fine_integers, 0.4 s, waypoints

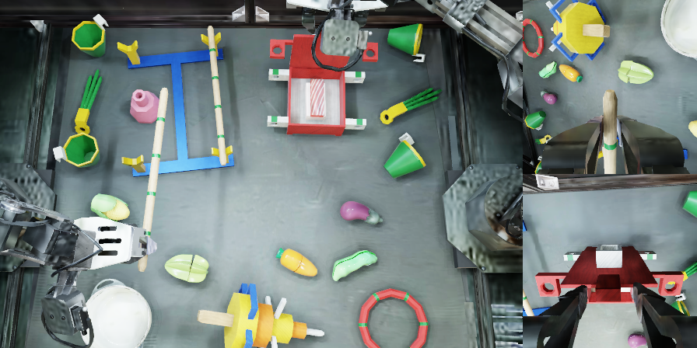R 293 -135 202, -1 1 -100, -4 -100 -1, 43. L -76 147 206, -3 -48 -88, 5 88 -48, 9. Camera -151 -21 908, 26 0 -97, 0 -100 0
29262,-13465,20151,-31309,688,151,4332,-7618,14676,20573,-838,-30292,7691,898

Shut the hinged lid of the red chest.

29258,-13469,20147,-31310,688,152,3618,-7618,14672,20580,-835,-30292,7691,0
